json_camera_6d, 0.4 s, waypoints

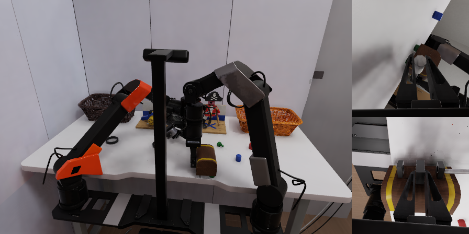R 63 141 816, 1 92 40, 10 -40 91, 12. L 75 98 961, 71 63 -32, 51 -77 -38, 15. Camera 520, 1 -91 -41
{"right": {"position": [0.063, 0.141, 0.816], "rotation": [-0.995, -0.035, 0.095, 0.101, -0.400, 0.911], "gripper": 0.012}, "left": {"position": [0.075, 0.098, 0.961], "rotation": [0.486, -0.100, 0.868, 0.511, -0.773, -0.375], "gripper": 0.015}}

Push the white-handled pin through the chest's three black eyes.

{"right": {"position": [0.064, 0.141, 0.816], "rotation": [-0.995, -0.035, 0.095, 0.101, -0.400, 0.911], "gripper": 0.000}, "left": {"position": [0.073, 0.109, 0.941], "rotation": [0.483, -0.100, 0.870, 0.516, -0.770, -0.375], "gripper": 0.000}}
